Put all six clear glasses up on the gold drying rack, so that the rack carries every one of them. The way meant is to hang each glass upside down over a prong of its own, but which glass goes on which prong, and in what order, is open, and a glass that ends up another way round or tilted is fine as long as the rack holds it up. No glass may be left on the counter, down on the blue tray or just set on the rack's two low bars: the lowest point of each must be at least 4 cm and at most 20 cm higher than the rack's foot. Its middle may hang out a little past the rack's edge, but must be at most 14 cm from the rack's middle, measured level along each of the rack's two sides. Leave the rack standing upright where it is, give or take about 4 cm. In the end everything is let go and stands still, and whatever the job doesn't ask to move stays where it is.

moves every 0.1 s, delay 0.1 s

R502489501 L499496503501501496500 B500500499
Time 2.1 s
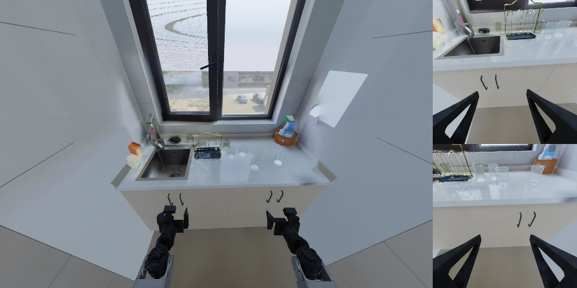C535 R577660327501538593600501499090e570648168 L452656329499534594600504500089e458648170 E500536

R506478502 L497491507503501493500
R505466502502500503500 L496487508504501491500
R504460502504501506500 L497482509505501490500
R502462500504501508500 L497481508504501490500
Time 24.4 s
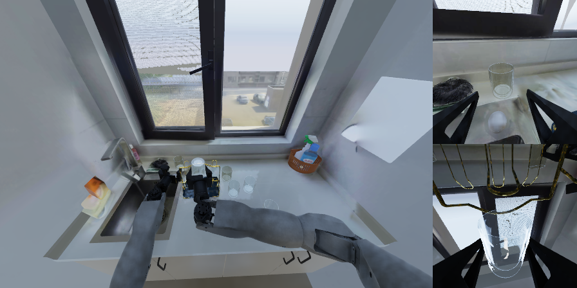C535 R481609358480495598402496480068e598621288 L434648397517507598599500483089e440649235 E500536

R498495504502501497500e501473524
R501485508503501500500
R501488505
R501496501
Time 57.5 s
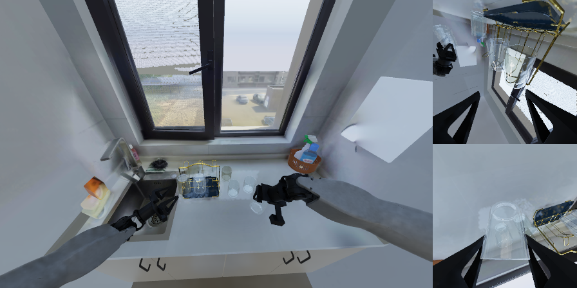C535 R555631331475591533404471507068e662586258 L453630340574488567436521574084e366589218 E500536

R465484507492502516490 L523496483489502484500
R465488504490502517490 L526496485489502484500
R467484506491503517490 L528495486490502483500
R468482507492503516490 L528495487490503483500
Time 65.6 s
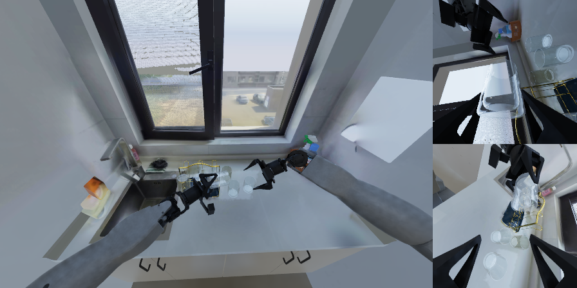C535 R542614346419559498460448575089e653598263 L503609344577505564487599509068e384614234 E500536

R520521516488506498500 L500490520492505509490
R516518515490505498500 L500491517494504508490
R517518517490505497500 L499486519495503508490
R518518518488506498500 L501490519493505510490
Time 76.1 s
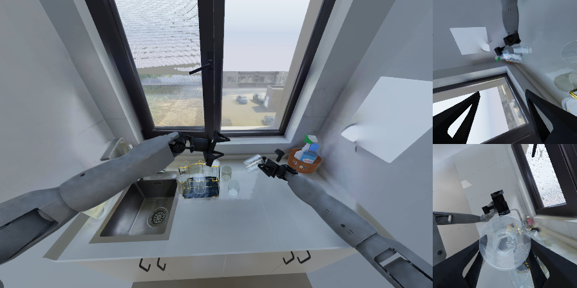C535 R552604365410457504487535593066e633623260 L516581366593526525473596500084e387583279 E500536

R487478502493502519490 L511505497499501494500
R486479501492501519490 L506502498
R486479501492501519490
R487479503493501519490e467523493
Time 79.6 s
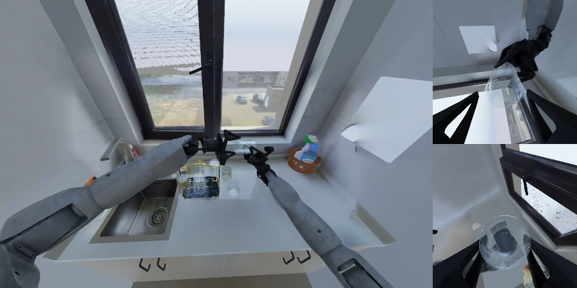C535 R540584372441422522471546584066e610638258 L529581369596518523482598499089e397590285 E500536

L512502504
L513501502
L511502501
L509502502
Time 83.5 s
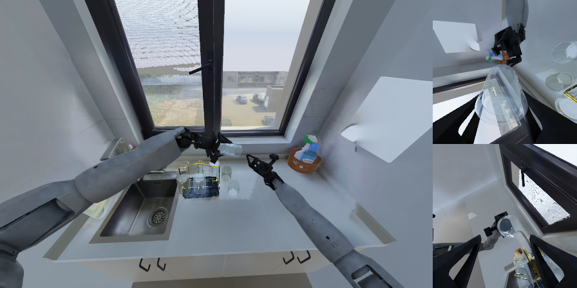C535 R546600367429433519481545588089e618636253 L517587370587544522457590491066e392581285 E500536

R499524496506504481500e515493495 L460504516496496517490e496485502
R498524495505504482500 L465506514495498516490
R498525493505504482500 L465509514494498517490
R499525491505504482500 L465508516495498518490
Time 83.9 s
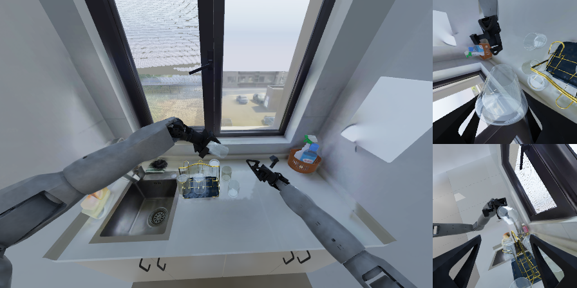C535 R545609366415452519498540592089e625633252 L502591375572566520436575482066e390575285 E500536

R501526490505504482500 L465504518496498517490
R501526489505503482500 L465505517495498517490
R501526489505503481500 L468507516495498517490
R502525489505504482500 L469508516495499517490
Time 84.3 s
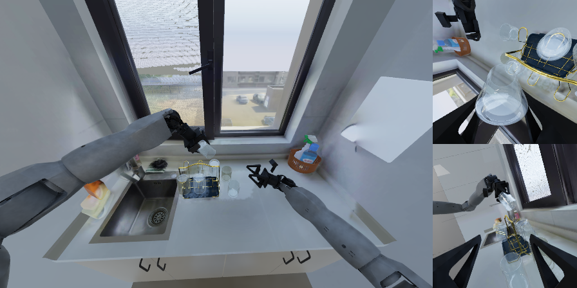C535 R545619362406473521512532594089e633629249 L487595381553583516421555474066e391569288 E500536

R503524489505504482500 L468508514495499517490e511494512
R502526488505503482500 L467509513495498518490e511494511
R501527488505503482500e514492488 L468512510495498518490
R501524490505503483500e512494489 L469513507495498517490
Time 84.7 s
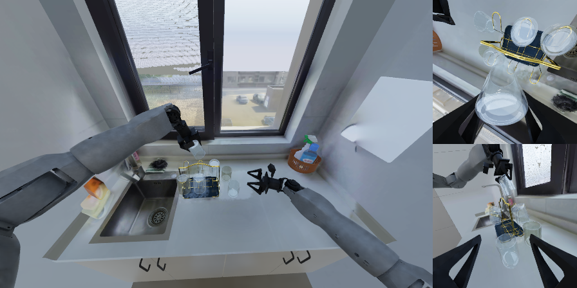C535 R545628359403493524522521595089e639624246 L475598385534593511412536469066e394567292 E500536

R501516492503502489500 L479507505497499511490
R500512494502501491500 L482505503498499509490
R499514496502502491500 L481506501498499510490e499484502
R498514496502502491500 L481509500497500510490e499481502
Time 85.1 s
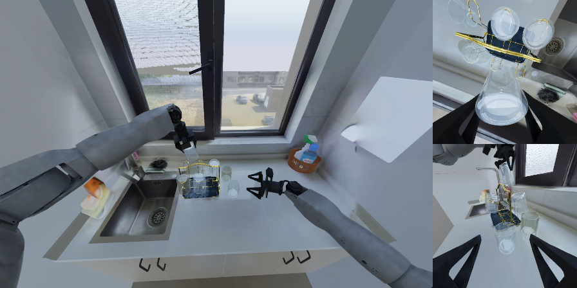C535 R546635357404509528529511595089e643622243 L467602387518598506408519466066e396565294 E500536

R498510496502501493500 L483503502498499508490
R499508496501500495500 L488495503500499505490
R499507498501501496500 L491499502500500505490
R498506500501501496500 L492505500499500505490e500485502
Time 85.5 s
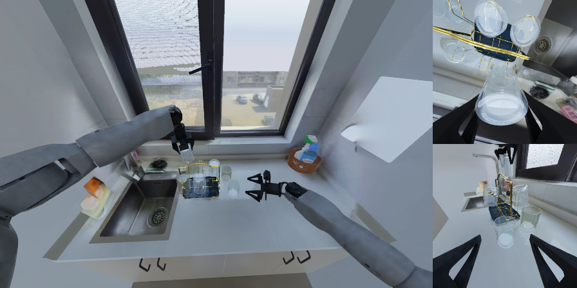C535 R545639356406518530531505595089e644621242 L461605386508600503407509465066e396559295 E500536

R497505499501501496500 L492508499498499506490e500482502
R497506499501501496500 L492501501499499506490
R497505499501501496500 L493495503501499505490
R498505499501500496500 L494499502500500504490
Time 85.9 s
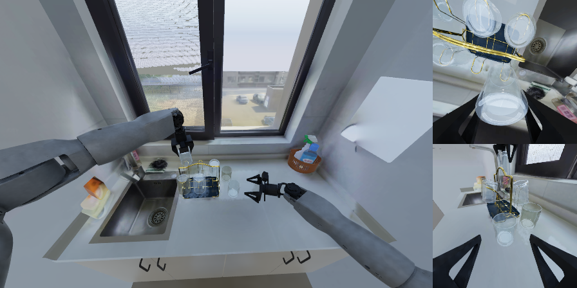C535 R544641355408522531533502595089e645621242 L459609385503600500407502464066e396556295 E500536

R499502499 L494503500499500503490
L496503500e500495501
L497501500e500495500
L497498501
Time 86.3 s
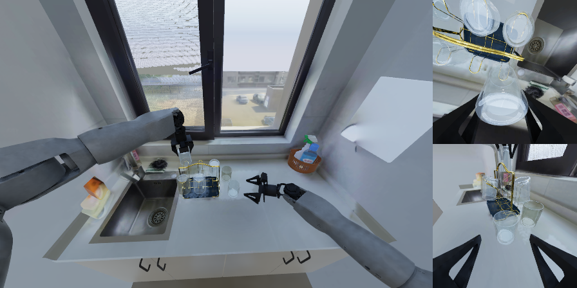C535 R544643355408525531533501595089e645621242 L458609385500600500407500464066e396555296 E500536

L498496502
L497497501
L497499501
hold
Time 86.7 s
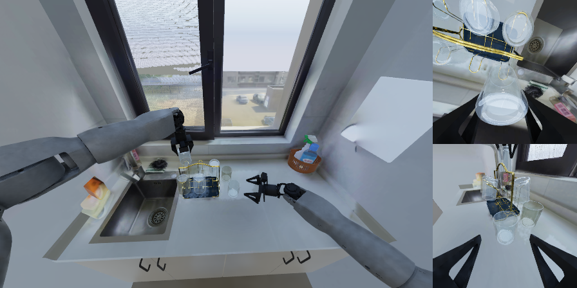C535 R544642355408525531533501595089e645621242 L458609386500600500407500464066e396554296 E500536

L498501500
hold
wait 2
R497504501 L500515500501500501490
R495508502 L499530501502500502490
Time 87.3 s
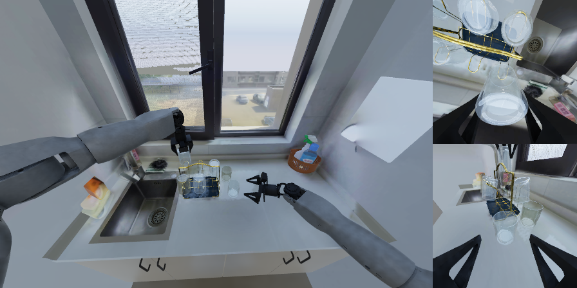C535 R544642355408525532533500595089e645621242 L458609386499600500407499464066e396554296 E500536

R496507502 L499530499
R485510506 L500533496
R477511509 L501530498
R473511509 L502526500
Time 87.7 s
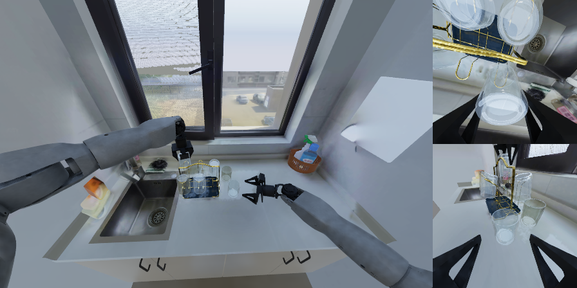C535 R541646356409526532533500595089e643622244 L457620386498600501407498464066e396558296 E500536

R482504506 L501517499e502514499
R488504506 L500515499e502515499
R490506506 L500516499
R490506507 L499517499
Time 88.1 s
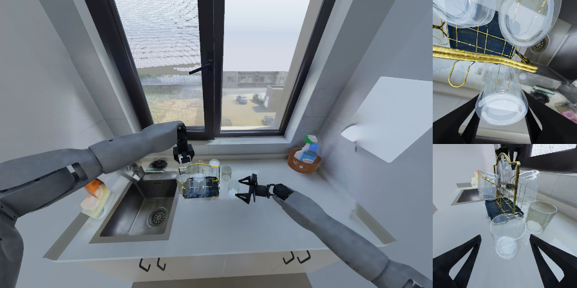C535 R533648358408525531532500595089e637626247 L457626386498600502407499464066e397563295 E500536

R488505504 L501515498
R490504503 L501511499
R493504504 L501510499
R494504504 L500510500
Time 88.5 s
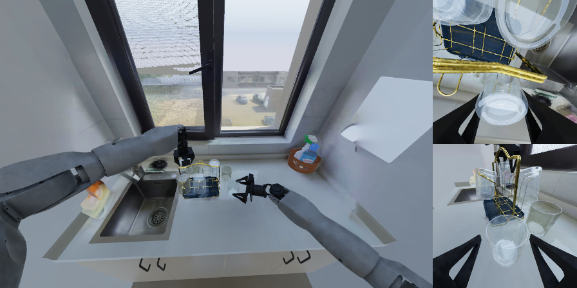C535 R530650359408525531532500595089e634627249 L457630386498600502407498464066e397565295 E500536

R493504504 L500510499
R493504503 L500510499
R495503502 L501507499
R498502501 L501505499e501507499
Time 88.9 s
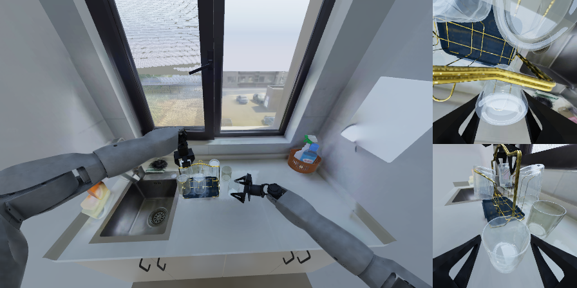C535 R527651360408525531532500595089e632629250 L457633386498600502407498464066e397566295 E500536

L501503499
L501503499
L500503499
L500503499
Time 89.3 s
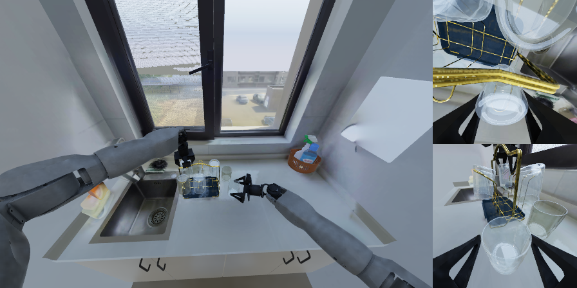C535 R527651360408525531532500595089e632629250 L457633386498600502407499464066e398567295 E500536

hold
hold
hold
hold
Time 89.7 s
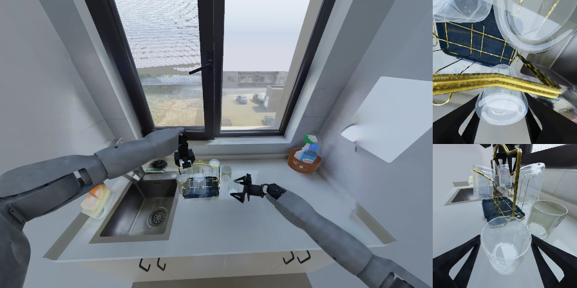C535 R527651360408525531532500595089e632629250 L457634386498600501407498464066e398567295 E500536

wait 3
R500500500500501500491 L500500500500500501520
R500500500500501500491 L500500500500500501520
R500500499499500500482 L500500500500500500516
R499500499499500500482
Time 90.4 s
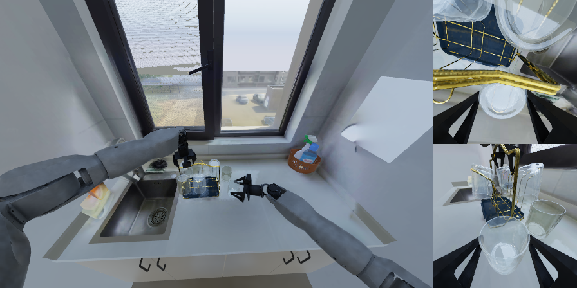C535 R527651361409525532533500594077e632629250 L457633386498600502407498464083e398567295 E500536

R500500499500500500482
R500500499500500500482
R500500500500500500491
R500500500500500500491
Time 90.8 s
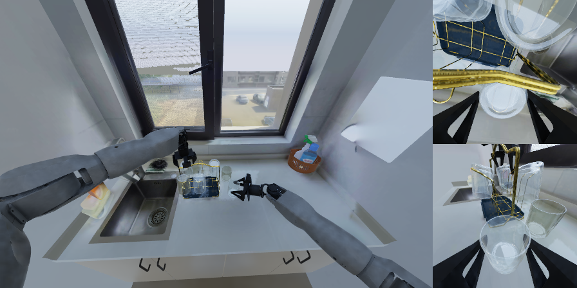C535 R527652361409526532533500594066e632629250 L457633386498600502407498464084e398567295 E500536

R500488500500500500491 L500488499
R500475500 L500476499
R499461500499500504490 L501459500500499498500
R501451503499501508490 L502448501501499497500
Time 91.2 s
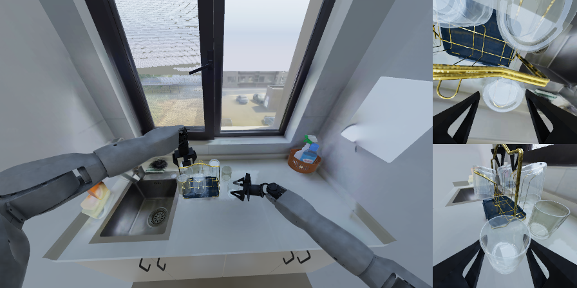C535 R526648359409527531533503594066e632629250 L458628385497600501406498465084e397565295 E500536

R501459504497502512490 L500458495500496491500
R499471501495502516490 L501473488499493485500
R499481500493501518490 L501488481498492482500
R496485497492500518490 L501495478497492483500e476499477
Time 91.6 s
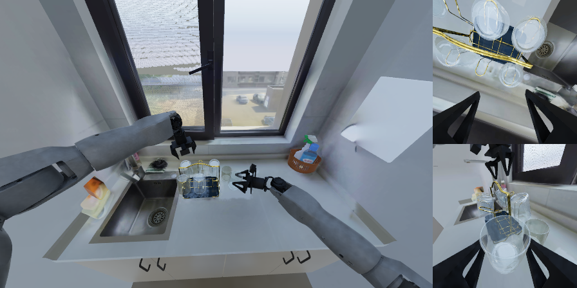C535 R528633362407513533535514593066e632629249 L461611383513599502410513459084e393560292 E500536

R496483498491501518490e481517489 L507495478497493483500e479500479
R498479499492501518490e481517489 L511491481497493484500
R498479499492501519490 L514487485498493483500
R497481498492500518490 L515490485498493483500
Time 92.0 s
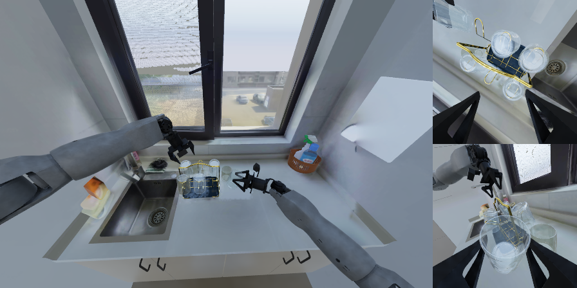C535 R527628361406495534531533589066e626634245 L465608376537593500420532450084e385561284 E500536

R498481499492501518490 L514494484497493483500
R498481499491501518490 L514496483496493483500
R498479499491500518490 L515495485496492483500
R498479499492500518490 L516493486497492483500
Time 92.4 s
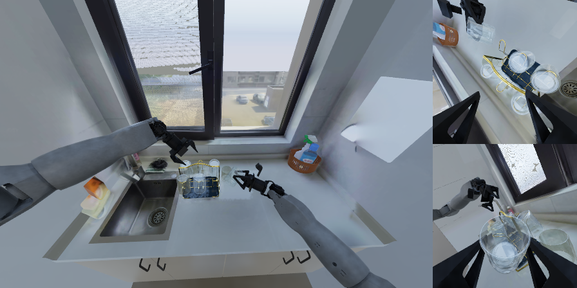C535 R527622361410478537522551583066e620639242 L473603370559581502435549441084e381563278 E500536

R498477499492500518490 L516493485497493483500
R498477499492500518490 L516494484497494483500
R497478498492499518490 L516495485497493483500e491515482
R498478499492499519490e471514490 L517495485497493483500e492515482
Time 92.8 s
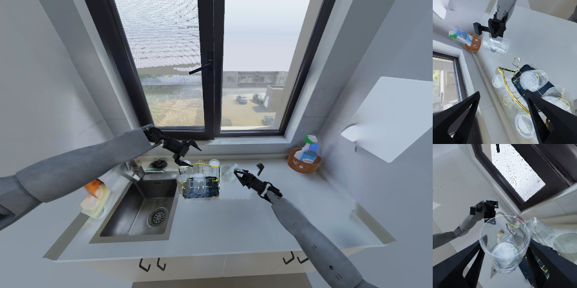C535 R527615361417463541509565576066e612643238 L480599366576564507455561434084e377566272 E500536

R498478499492500519490e469514489 L518497484496493482500
R497478498491500519490 L517500482496493483500
R494478496492498518490 L516498483496493484500
R497478498492498518490 L516495484497494483500
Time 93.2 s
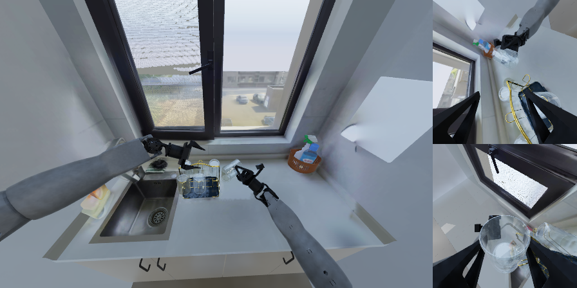C535 R526608361427450547492575566066e602648235 L488595360589543514479567429084e374571266 E500536

R498477500492499518490 L517495485497493483500
R497476499492499519490 L518497483497494483500
R496478497493498518490 L518499483497495484500
R496481497494498515490 L515499486497495486500
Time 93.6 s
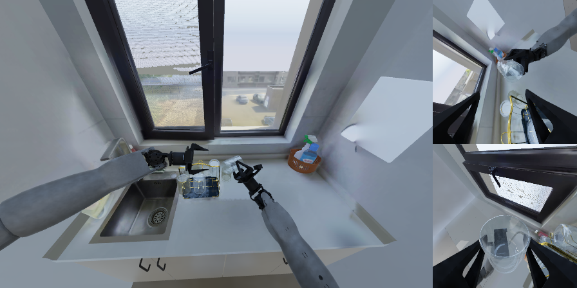C535 R525602362440441554473578556066e592651231 L496592355595521522502567426084e372574261 E500536

R498484498496499512490 L512499489497496489500
R500485499497499511490e475504494 L510500492498497492500e501512495
R499485499496499511490e475504494 L509500495499498494500e503512497
R498486498496499510490 L509503496499498495500
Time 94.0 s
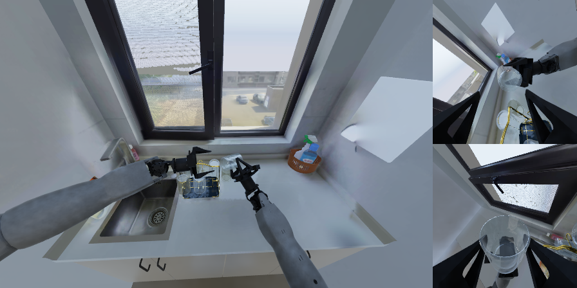C535 R524598362447437557461578550066e584652229 L500590352596509527515565425084e372577259 E500536

R497486497498499509490 L509505495498499495500
R499488498498499509490 L506503496499500497500
R498488499497499509490 L503502498
R498488498497500508490
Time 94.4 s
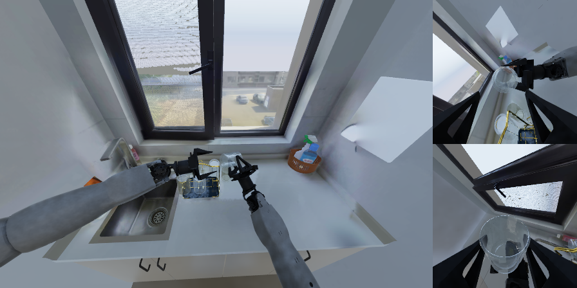C535 R523594362454435560452575545066e578653228 L502591352596503529521563425084e373580259 E500536

R500491498499500505490
R501493498
R502495499
R502495499
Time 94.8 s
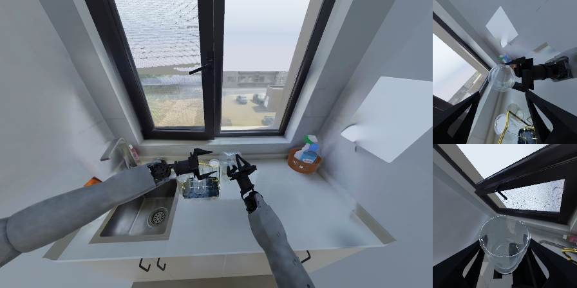C535 R522592362458434562447574542066e574653226 L502591352596503529521563425084e373580259 E500536

R502495499
R502495499
R501496499
R501497499
R501498500
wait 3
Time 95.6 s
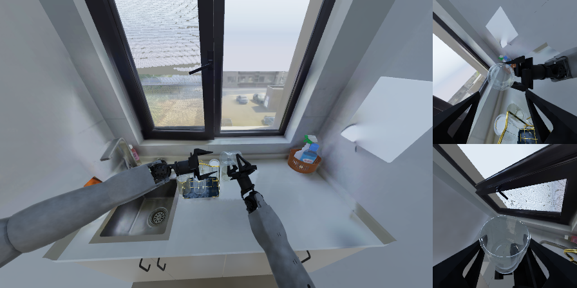C535 R522592361458433562446573542066e574653227 L502591352596503529521563425084e373580259 E500536

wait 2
L512498504499501499506
L522497507499502498506
L527497507499503498500
L517497505
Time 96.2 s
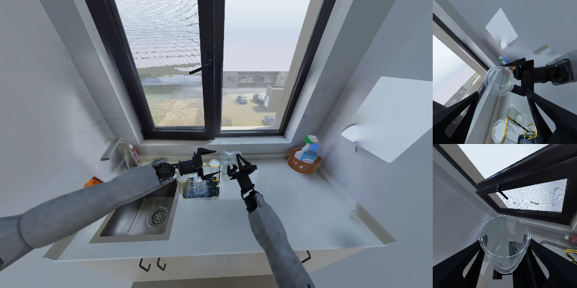C535 R522591362458433562446573542066e574653227 L507591352596502527520562424089e376582262 E500536

L512498505
L511499506
L510500506
L511499504
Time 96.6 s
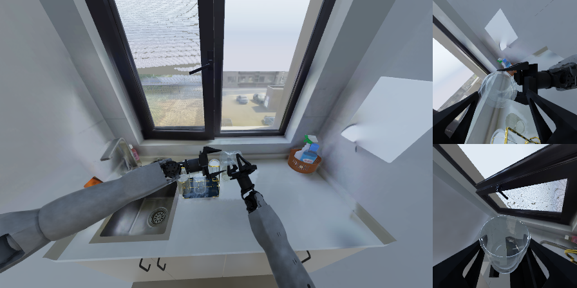C535 R522591362458433562446573542066e574653227 L513590354597501526520561423089e379584266 E500536

L509499504
L507500504
L507500504
L507500504
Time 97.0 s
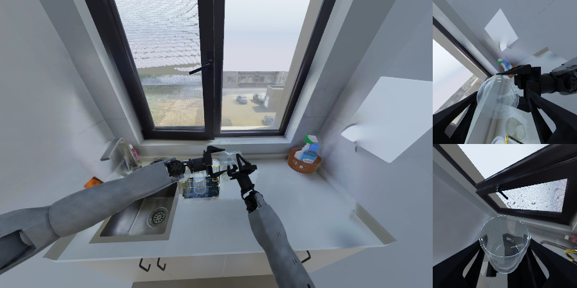C535 R522591362458433562446573542066e574653227 L516590354597501526520561423089e381586269 E500536

L505499504
L502499503e503505501
L500500503e502505499
L499500502
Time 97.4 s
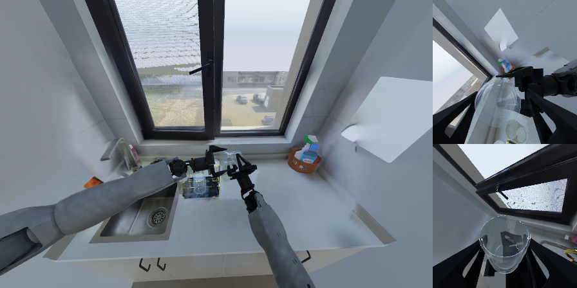C535 R522591362458433562446573542066e574653227 L518590355597501526520561423089e382586270 E500536

L499505501
L499503500
L499501501
hold
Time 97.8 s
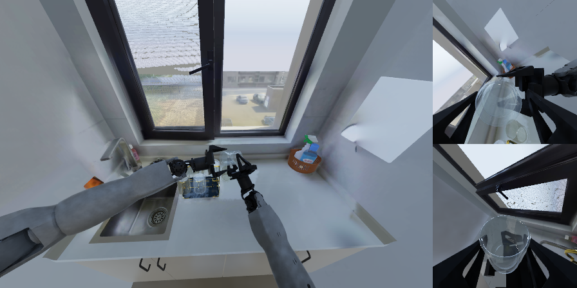C535 R522591362458433562446573542066e574653227 L518590355597501526520561423089e383587270 E500536

L499500501500499500491
L499500501500499500491
L500500500500500500482
L500500500500500500482
